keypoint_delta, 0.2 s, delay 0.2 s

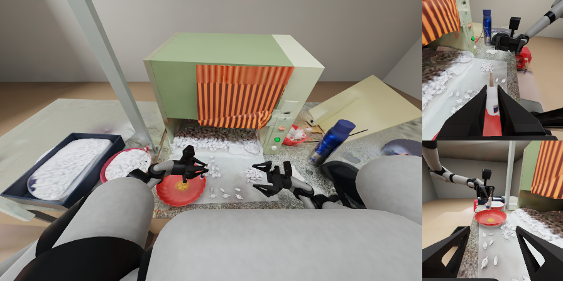R 184 520 301, -98 -10 17, 17 -1 99, 89. L -24 497 322, 93 33 18, 20 -3 -98, 20. Base. Camera 699, 0 72 70, 100 0 0

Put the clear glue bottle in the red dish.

R509502498499503496501504505 L476497512468560503471560483 B500500500
